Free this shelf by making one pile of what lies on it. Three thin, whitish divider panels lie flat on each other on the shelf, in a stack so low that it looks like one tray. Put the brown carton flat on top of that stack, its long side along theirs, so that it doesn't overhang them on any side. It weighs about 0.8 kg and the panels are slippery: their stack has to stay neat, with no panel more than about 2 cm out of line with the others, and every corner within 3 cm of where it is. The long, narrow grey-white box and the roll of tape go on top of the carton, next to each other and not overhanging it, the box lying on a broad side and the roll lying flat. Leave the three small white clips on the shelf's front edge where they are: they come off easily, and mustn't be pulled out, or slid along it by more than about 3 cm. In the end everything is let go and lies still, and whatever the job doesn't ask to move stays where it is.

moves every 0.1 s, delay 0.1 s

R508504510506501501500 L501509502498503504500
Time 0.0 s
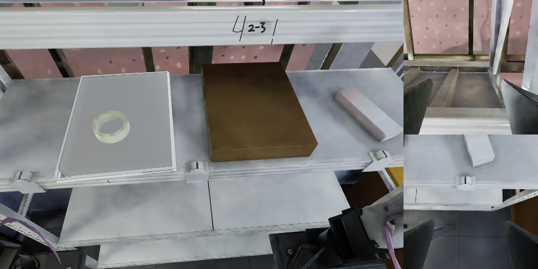C552 R636585315494557582600499508087 L368565314492556582400500491087

R516508520512502503500 L502519505497506508500
R517526534516502511500 L512538511495514513493
R512541546519500520500 L525552517493521516493
R503548557517496522500 L536558521493527521491
R498548562514494521500 L539559521495531525495
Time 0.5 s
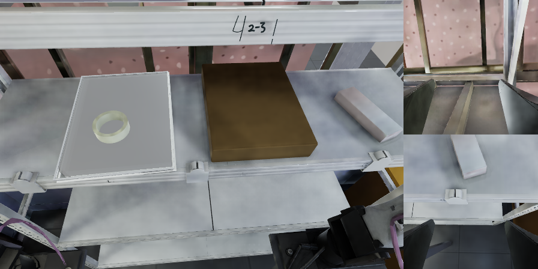C552 R644597325491545589600504509087 L372579319499560580401490506080

R492537569510490513500 L539552520497533529493
R489530572508487509500 L538546519498534531495
R485525573503487503500 L536537519501534535493
R485525572498488500500 L533532518503533536500
R479518572493490498500 L530526517505532537494
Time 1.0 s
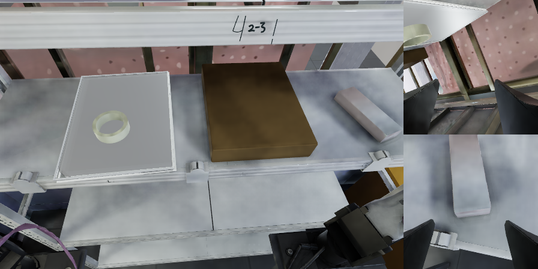C552 R643615354473536589596504528087 L388600329512563576423458547069

R477515572490493495500 L528523516505531537500
R482508561491496494500 L525520516507530539495
R486504548492499495500 L523518517509529540500
R495505527494502498500 L521515517510528541495
R503506514496503499500 L519513518511527541500
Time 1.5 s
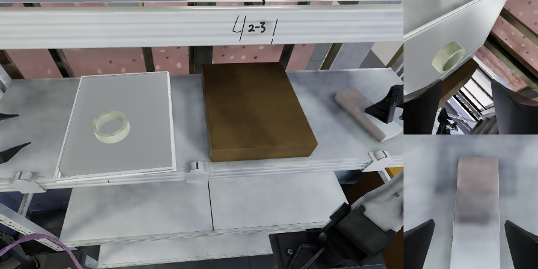C552 R631622379463546581591502541087 L400609338515562577475427563061

R507501508499503499500 L517511519512525542494
R507498507 L516510519513523542500
R505495507 L516509519514521542495
R504495506 L514508519515520543500
R504495506 L515507519515518544495
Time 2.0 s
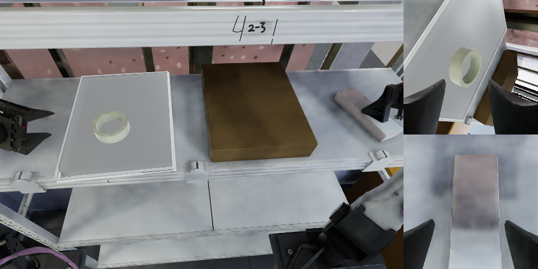C552 R631624380465549580592503538087 L411611347514552584536418545053

R504495506 L515507518515517544500
R504495506 L517509517514515544500
R503495505 L517510516512514544500
R502496504 L523516513506515545500
R501498502 L527519511502516546500
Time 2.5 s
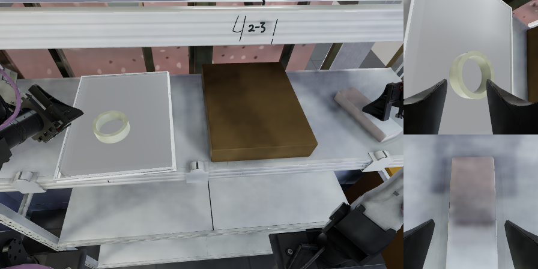C552 R632624381466548581592502538087 L423614354516542590581443512050

R501499502 L537512514500519545500
L545499522500521543500
L544488528503519535500
L540485529505516527500
L521493521504509518500
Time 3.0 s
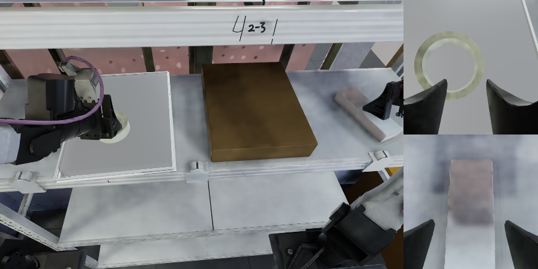C552 R632623381466548581592502538087 L445623356521557579598487483050

L508498515504504511500
L499495512504500507500
L500490512505500504500
L501487512505500503500
L502486512505500502500
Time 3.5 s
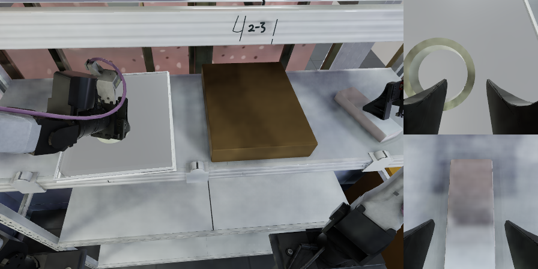C552 R632623381466548581592502538087 L448626358519561577597497478050

L502486512505500501500
L503486512505500501500
L502488510504500501500
L502492506503500501500
L501496503
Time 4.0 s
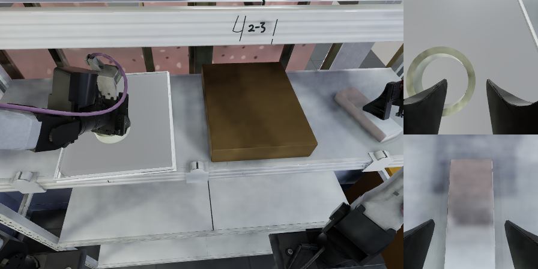C552 R632623381466548581592502538087 L448623360518559579597499478050

L500498501
hold
hold
R502504503 L503502504502500499500
R503509506501500498500 L505505507504500498500
R500520506 L504520505
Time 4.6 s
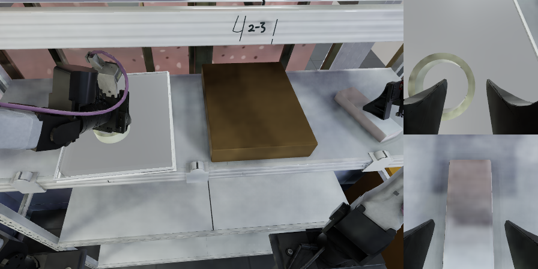C552 R633624382466548581592500538087 L449622362519555581597500477050

R495529504499501501500 L502535500497500501500
R490535497496501505500 L497546491492500503500
R485540491494501507500 L494549485490500503500
R486533489494500507500 L493537484492500503500
R486532488493500506500 L494527484494500502500
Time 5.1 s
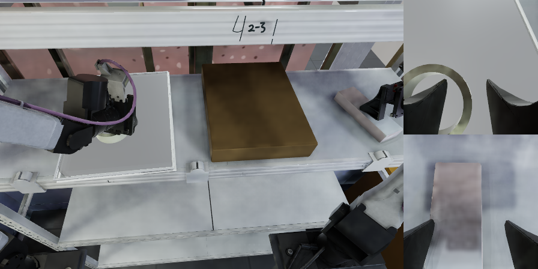C552 R634628386468545584592496538087 L451630366519555582597500477050

R487531488493500505500 L494518486495500501500
R488531488493500505500 L494516487495500501500
R488530488492500505460 L494516487495500501460
R488530488492500505460 L495515487495500501460
R491530488492501502460 L495516486495500501469
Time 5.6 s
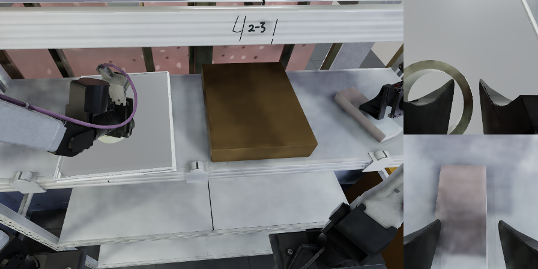C552 R632628387464542583592499540060 L450632366519555581597500477025

R497530487492503500460 L495516486495500501483
R496529487492503501460 L495516486495500501483
R496531485490503501477 L495516486494500501483
R497531485490504501500 L495516486494500501490
R497530485490504501500 L495516486494500501490
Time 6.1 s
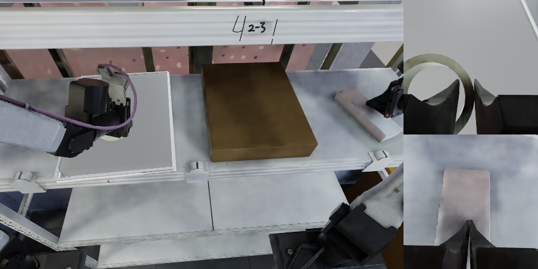C552 R632628387463541584591498541000 L450632366519554582597500478018

R497528485490504502500 L496515487494500502490
R497528485490504502500 L496515487494500502490
R499517487492504500500 L497504491498500500490
R501505489494504498500 L500491497502500499490
R502500490495504497500 L500487498502500498490
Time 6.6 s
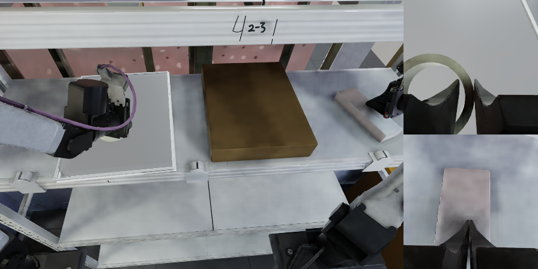C552 R631628387464541584591497541000 L450632365519554582597500478018

R503495491497504496500 L501481501504500497490
R503488489496504498500 L502474500503500498490
R501481486496503500500 L503467500503500498490
R500478486496502501500 L504462501503500498490
R500476488497502502500 L506457505504500498490
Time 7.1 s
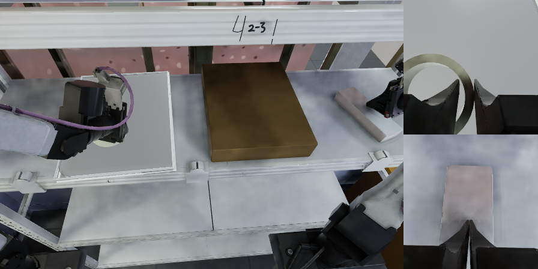C552 R630627385465546582592498540000 L448632359517561578597501478018

R504480492499501501500 L509461511506500497490
R506484496501501500500 L511465518508500496490
R508484498 L511467521509500495490
R507484498503501499500 L510467520509500495490
R507484498503501499500 L510467520510500495490
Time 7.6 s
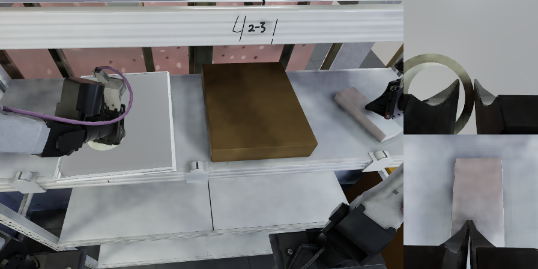C552 R629628383464550579592504539000 L447631356516565574597502477018

R507484498503501499500 L510468520509500495490
R507484499503501499500 L510468520509500495490
R507484498503501499500 L510468520509500495490
R507484499503501499500 L508472516508500496490
R506484500503501498500 L505480510506500497490
R505485502503500498500 L503487506504500498490
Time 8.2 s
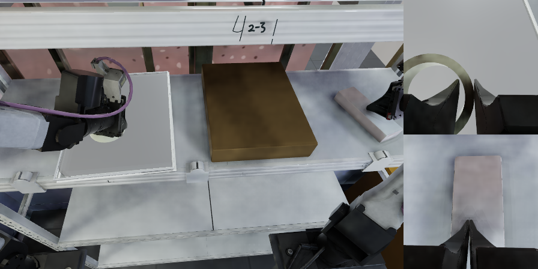C552 R630627382464550579592505539000 L449626360518561578597501477018

R503486503503500498500 L502493503
R501487505504499498500 L501496502
R499490504503499498500 L501498501
R499494504 L501498501
R499497503
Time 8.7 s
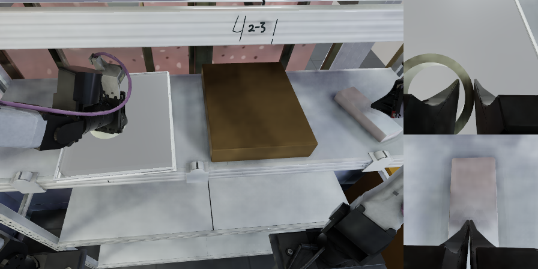C552 R631624382466549580593503538000 L449624361518558579597500477018

R498499503
R498499502
R497500502
R498500501
hold
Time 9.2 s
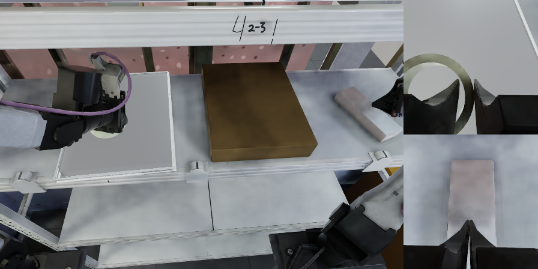C552 R631624382466549581593502538000 L449623361518558579597500477018

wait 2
R499502499498500501540
R499503498497500500540
R500502497496500500540
R502503497495501499540
R503502498495501497540
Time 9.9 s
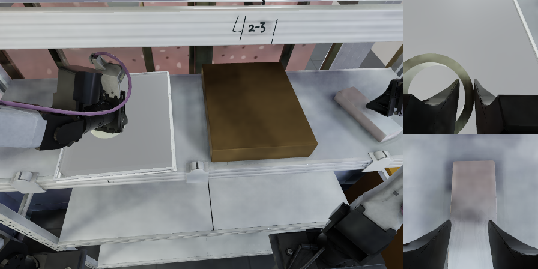C552 R631623382465549580592504538055 L450623361518558579597500477018

R503503498495500497523
R503503498494500497506
R503503499495500496500
R504504502496500495500
R503504503496500495500
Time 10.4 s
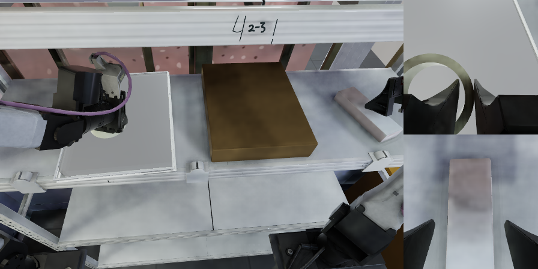C552 R633622381467553578593503537086 L450623361518558579597500477018

R501510505497499496500
R499517506497499497500
R497527506497499498500
R496537506497500499500
R493549500494500503500
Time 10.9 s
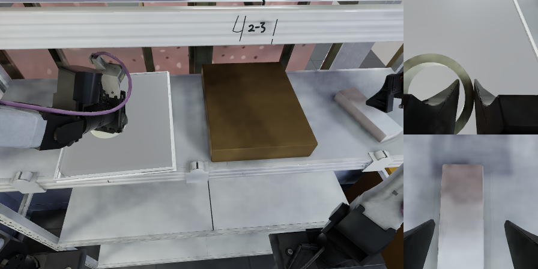C552 R634620385471553580592495538086 L450623361518558579597500477018

R488561491491500507500
R486559488490501508500
R487550488491501507500
R488539489492501506500
R488538489492501506500
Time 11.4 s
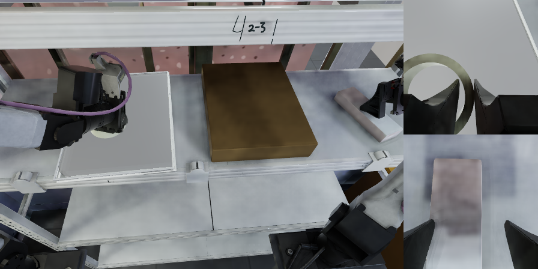C552 R635628386470553580592495538086 L450623361518558579597500477018

R488538489491501506500
R488538489491501506500
R489537489491501506500
R489537489491500506500
R489536489491500505500
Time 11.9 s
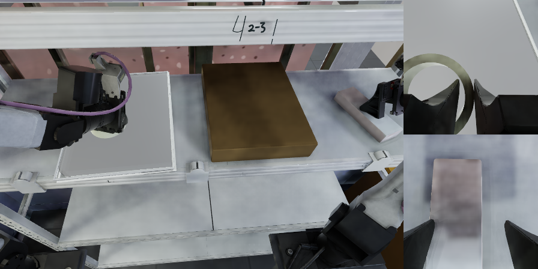C552 R634628386470552580592495538086 L450623361518558579597500477018

R490534489492500504500
R490534489491501504500
R491534489491501504500
R491534489491501504500
R490533489491501504500
R490533489491500504500
R491533489491500504500
R491533490492500504500
R491533490491501503500
R491533489491501503500
R500500500500500500500
R500500500
R500502499
R500502499
R500501499
R499500499
R497499498498501500500
R494497497496501500500
R492497495494501501500
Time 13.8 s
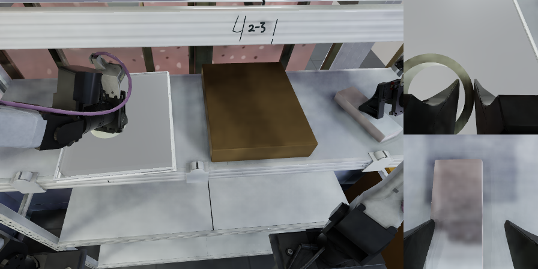C552 R634628386469551580592496538086 L450623361518558579597500477018

R489497495492501502500
R492496496493501500500
R498493498495502498500
R503489501498502497500
R503487502
